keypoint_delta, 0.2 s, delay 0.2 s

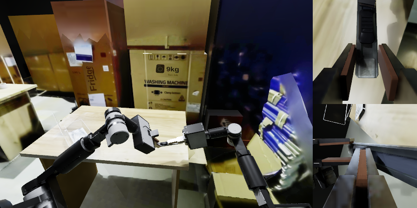R 64 479 565, -95 30 8, 31 90 30, 0. L 1 477 551, 51 76 39, 22 32 -92, 20. Base. Camera 601, 0 44 90, 100 1 0

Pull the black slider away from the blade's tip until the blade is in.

R498500499499500501499500501 L500500500495493519504507481 B500500500
